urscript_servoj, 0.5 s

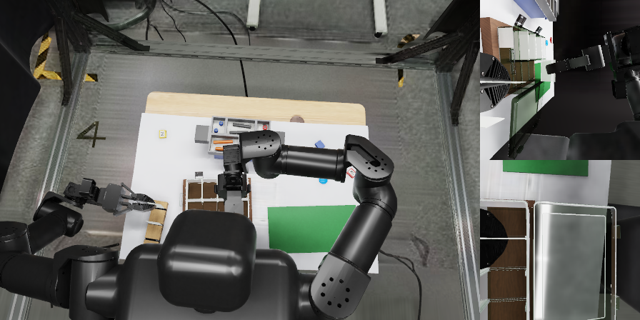R joints -81 -32 99 -113 6 -14 83, 260 -29 88, -24 -2 -97, -8 100 0, 0. L joints -21 66 -73 -75 65 -56 -76, 249 220 76, -10 -99 -3, -100 10 0, 0. Camera 11 -47 1252, 32 0 -95, 5 -100 1
servoj([-1.4217, -0.5548, 1.7318, -1.9666, 0.1006, -0.2453, 1.4470]) # right
rq_move(254) # right
servoj([-0.3588, 1.1434, -1.2743, -1.3095, 1.1291, -0.9797, -1.3219]) # left
rq_move(254) # left

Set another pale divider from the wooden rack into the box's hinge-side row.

servoj([-1.4397, -0.5458, 1.7537, -1.9378, 0.0750, -0.2648, 1.4274]) # right
rq_move(255) # right
servoj([-0.3663, 1.1824, -1.2735, -1.3646, 1.1225, -0.9638, -1.3009]) # left
rq_move(255) # left
